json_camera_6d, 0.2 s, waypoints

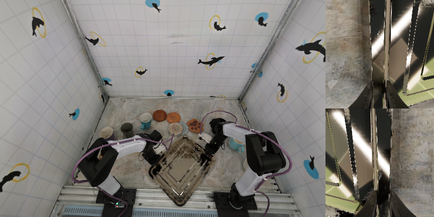R 281 274 870, -24 73 64, 67 -35 65, 15. L -42 327 832, 26 72 64, 69 33 -65, 15. Camera 864, -1 -66 -75
{"right": {"position": [0.281, 0.274, 0.870], "rotation": [-0.701, -0.586, 0.406, 0.672, -0.355, 0.649], "gripper": 0.015}, "left": {"position": [-0.042, 0.327, 0.832], "rotation": [0.678, -0.609, 0.413, 0.689, 0.328, -0.646], "gripper": 0.015}}

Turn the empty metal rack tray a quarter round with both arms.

{"right": {"position": [0.269, 0.270, 0.874], "rotation": [-0.779, -0.509, 0.366, 0.591, -0.401, 0.700], "gripper": 0.000}, "left": {"position": [-0.046, 0.341, 0.816], "rotation": [0.556, -0.690, 0.463, 0.784, 0.252, -0.567], "gripper": 0.000}}
